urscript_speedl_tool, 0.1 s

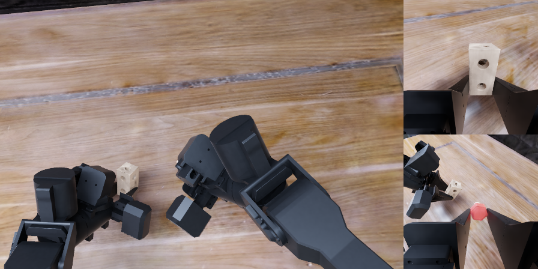R -23 591 186, -58 71 41, 55 -4 84, 21. L -153 703 177, 40 69 60, 90 -17 -40, 25. Camera 766, -1 92 38, 100 1 0

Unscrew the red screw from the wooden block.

speedl(in_tool([0.018, -0.007, 0.017, -0.03, 0.30, 0.06]), a=5) # right
rq_move(223) # right
speedl(in_tool([0.000, -0.043, 0.001, 0.16, -0.31, -0.14]), a=5) # left
rq_move(255) # left
